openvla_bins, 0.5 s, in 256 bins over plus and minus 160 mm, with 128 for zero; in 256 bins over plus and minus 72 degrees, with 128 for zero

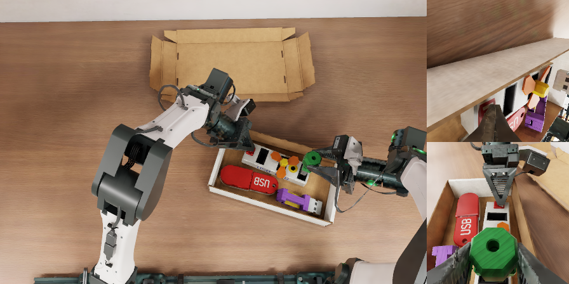R 233 43 795, -85 -17 51, 38 -86 34, 37. L 94 12 890, 68 45 58, 66 -2 -75, 0. Camera 886, -1 -35 -94

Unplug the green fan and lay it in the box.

128 128 128 128 128 128 91 128 128 128 128 128 128 2
